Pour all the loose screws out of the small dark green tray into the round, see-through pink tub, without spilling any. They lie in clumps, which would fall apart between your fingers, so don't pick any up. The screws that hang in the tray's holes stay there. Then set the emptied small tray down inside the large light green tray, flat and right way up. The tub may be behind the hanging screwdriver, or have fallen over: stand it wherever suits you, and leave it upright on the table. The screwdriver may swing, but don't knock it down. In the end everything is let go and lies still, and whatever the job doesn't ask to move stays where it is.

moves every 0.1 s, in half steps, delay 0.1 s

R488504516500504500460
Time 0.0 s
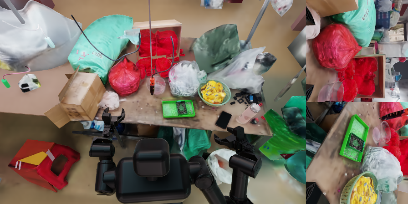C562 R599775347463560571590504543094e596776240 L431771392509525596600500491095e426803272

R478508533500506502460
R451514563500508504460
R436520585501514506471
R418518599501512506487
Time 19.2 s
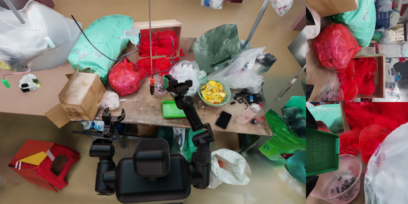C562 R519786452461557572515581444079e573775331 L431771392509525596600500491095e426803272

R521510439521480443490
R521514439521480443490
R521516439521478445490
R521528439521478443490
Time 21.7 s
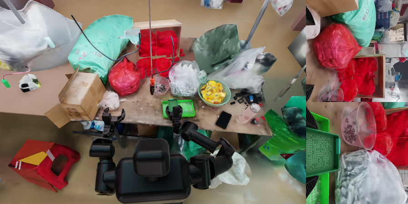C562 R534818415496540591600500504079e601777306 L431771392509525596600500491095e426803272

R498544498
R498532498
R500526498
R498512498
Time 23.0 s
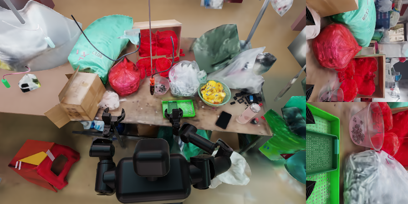C562 R534823414496541591600500504093e600778304 L431771392509525596600500491095e426803272

R502432455
R500430439
R501434427
R498450436e528484466
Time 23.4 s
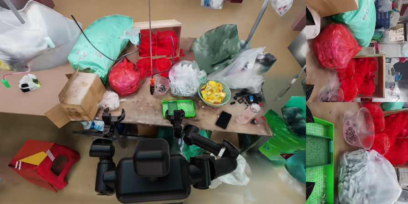C562 R535810404497540591600500504095e607773301 L431771392509525596600500491095e426803272

R498462452e519490471
R501482474
R501494492
hold
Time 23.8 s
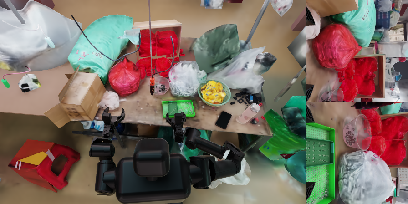C562 R534804396496540591600500505095e610770297 L431771392509525596600500491095e426803272

hold
hold
hold
hold
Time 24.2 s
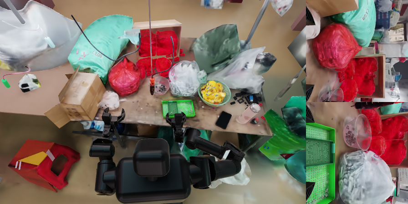C562 R534804396496540591600500504095e610770297 L431771392509525596600500491095e426803272

hold
hold
hold
hold
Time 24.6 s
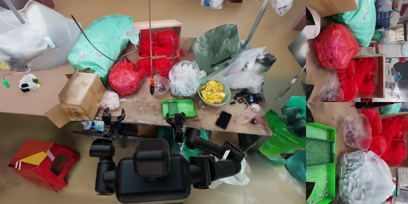C562 R534804396496541591600500504095e610770297 L431771392509525596600500491095e426803272

hold
hold
hold
hold
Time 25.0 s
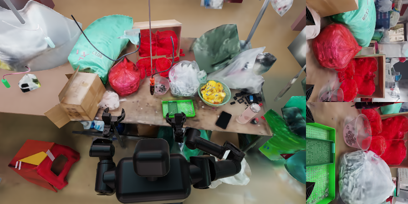C562 R534804396496541591600500504095e610770297 L431771392509525596600500491095e426803272

done
